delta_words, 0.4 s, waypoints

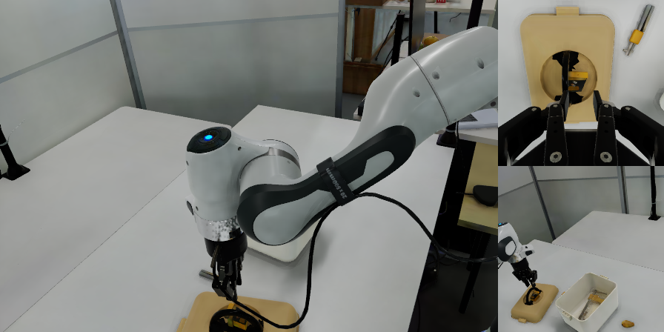R -78 650 555, 1 100 3, 22 -3 97, 36. Camera 787, -4 55 83, 100 7 0

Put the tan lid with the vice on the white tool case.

R left 2 down 11 near 24 tipnear 1 tipleft 1
